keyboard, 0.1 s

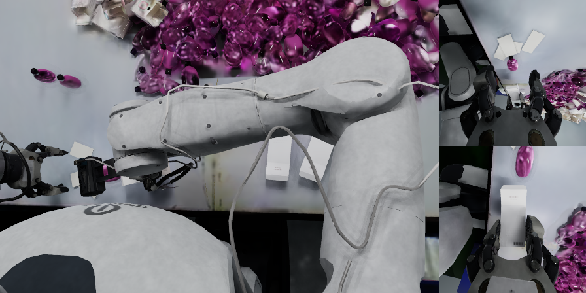R -313 765 45, -33 94 -13, -22 5 97, 51. L -512 764 41, 29 96 0, 1 0 100, 68. Camera 854, -20 97 11, 98 21 0

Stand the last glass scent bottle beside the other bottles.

R> d5 r1 q1 x4 L> d3 f1
